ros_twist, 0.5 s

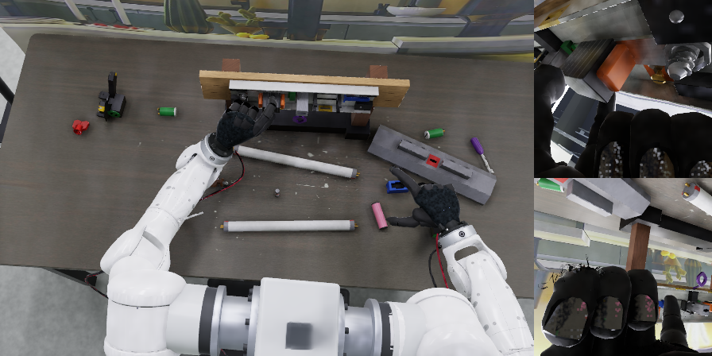R 343 -265 145, 25 66 -71, -93 -5 -37, 91, tips -53 -97 202, -43 -216 199, 2 -128 109, 15 -127 98, 24 -125 89. L 506 69 238, 54 -82 -17, 22 -5 97, 38, tips -20 134 194, -11 177 189, -18 123 105, -6 123 93, 0 126 80. Camera -41 48 1253, 34 1 -94, 7 -100 1

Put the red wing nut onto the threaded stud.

right_twist: {linear: {x: -0.009, y: 0.059, z: 0.020}, angular: {x: -0.25, y: -0.23, z: 0.17}}
right_gripper: {position: 0.091}
right_thumb: {thumb_x: 0.000, thumb_y: 0.000, thumb_z: 0.000}
right_index: {index_x: 0.000, index_y: 0.000, index_z: 0.000}
right_middle: {middle_x: 0.000, middle_y: 0.000, middle_z: 0.000}
right_ring: {ring_x: 0.000, ring_y: 0.000, ring_z: 0.000}
right_little: {little_x: 0.000, little_y: 0.000, little_z: 0.000}
left_twist: {linear: {x: -0.067, y: 0.095, z: 0.011}, angular: {x: -0.05, y: 0.12, z: 0.14}}
left_gripper: {position: 0.041}
left_thumb: {thumb_x: 0.000, thumb_y: 0.000, thumb_z: 0.000}
left_index: {index_x: 0.000, index_y: 0.000, index_z: 0.000}
left_middle: {middle_x: 0.000, middle_y: 0.000, middle_z: 0.000}
left_ring: {ring_x: 0.000, ring_y: 0.000, ring_z: 0.000}
left_little: {little_x: 0.000, little_y: 0.000, little_z: 0.000}
